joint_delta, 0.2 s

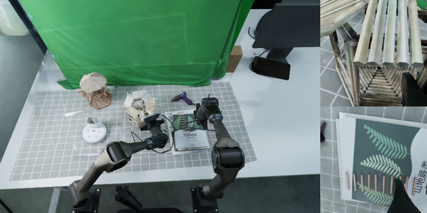R joints 3 100 -76 0 65 80, 357 -288 140, 14 1 -99, -97 -19 -14, 30. L joints -59 133 -95 74 68 -120, 414 -10 69, 84 33 -44, 37 -93 0, 9. Camera -111 -49 1025, 54 -3 -84, -2 -100 2

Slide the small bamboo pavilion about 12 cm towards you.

R500500500500500500499 L496497508496510499494
